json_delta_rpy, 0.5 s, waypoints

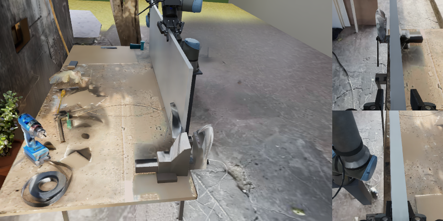R 249 99 411, 5 63 -78, 100 -8 0, 18. L 319 945 416, 5 71 -70, 100 -8 -1, 39. Camera 681 2200 804, -23 -82 -53, -97 24 6

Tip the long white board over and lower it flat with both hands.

{"right": {"position": {"x": -1.6, "y": 0.9, "z": 5.9}, "rotation": {"roll": 1.1, "pitch": -0.3, "yaw": 0.0}, "grip": 0.00}, "left": {"position": {"x": -2.6, "y": -27.3, "z": -0.2}, "rotation": {"roll": 0.1, "pitch": 0.0, "yaw": 0.0}, "grip": 0.45}}
